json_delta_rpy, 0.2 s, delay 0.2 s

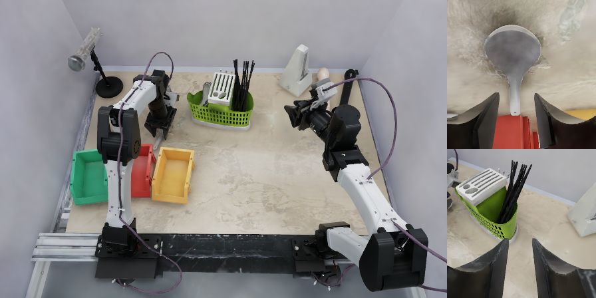R 368 -193 279, 86 50 -10, 51 -86 -1, 30. L 414 253 27, 0 0 -100, -27 -96 0, 41. Camera -152 11 975, 47 0 -88, 1 -100 0

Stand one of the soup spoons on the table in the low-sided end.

{"right": {"grip": 0.36}, "left": {"position": {"x": -0.1, "y": -0.3, "z": 1.5}, "rotation": {"roll": 0.0, "pitch": -0.1, "yaw": 0.1}, "grip": 0.40}}
